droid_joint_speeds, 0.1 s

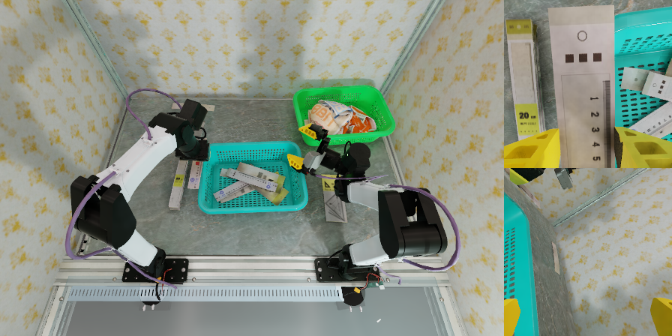R joints 4 87 29 63 -57 -55, 340 -141 216, 48 88 5, 42 -28 86, 93. L joints -19 94 82 -61 -4 -19, 337 179 153, 29 -3 -96, -5 -100 2, 34. Camera -112 3 855, 50 -1 -87, 0 -100 0

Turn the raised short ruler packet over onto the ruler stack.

[0.00, 0.00, 0.00, 0.00, 0.00, 0.00, 0.00, 0.00, 0.02, 0.03, -0.03, -0.01, 0.00, 0.69]
